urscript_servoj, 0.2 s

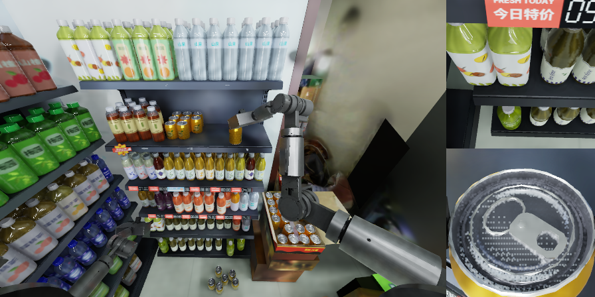R joints 166 -111 -75 -71 -20 92 -19, 733 -59 121, 71 39 -58, 48 -88 1, 59. L joints 81 83 -98 -62 17 27 -19, 628 541 -544, 73 1 -68, 1 -100 0, 96. Torso joints 267. Base. Camera 55 0 441, 83 1 -56, 0 -100 -1
servoj([2.8901, -1.9318, -1.3057, -1.2429, -0.3508, 1.6087, -0.3374]) # right
rq_move(99) # right
servoj([1.4094, 1.4540, -1.7188, -1.0761, 0.2928, 0.4685, -0.3376]) # left
rq_move(0) # left
set_torso([0.267])
set_base([0.000, 0.000, 0.0000])

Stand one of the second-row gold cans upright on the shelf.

servoj([2.8901, -1.9101, -1.3092, -1.1343, -0.3305, 1.5146, -0.3071]) # right
rq_move(208) # right
servoj([1.4055, 1.4562, -1.7242, -1.0623, 0.2965, 0.4581, -0.3369]) # left
set_torso([0.272])
set_base([0.000, 0.000, -0.0002])
